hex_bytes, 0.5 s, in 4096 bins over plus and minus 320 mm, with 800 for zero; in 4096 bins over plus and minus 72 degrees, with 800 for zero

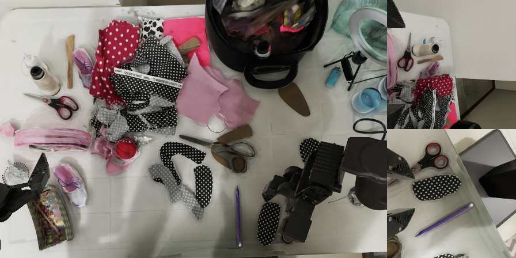R 198 947 5, -14 96 -23, -90 -2 44, 47. L -347 774 112, 11 56 82, 99 3 -15, 108. Camera 1029, 0 98 19, 100 0 0

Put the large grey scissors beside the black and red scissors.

7AB9847E36CF821BA28DA800800800800800800000
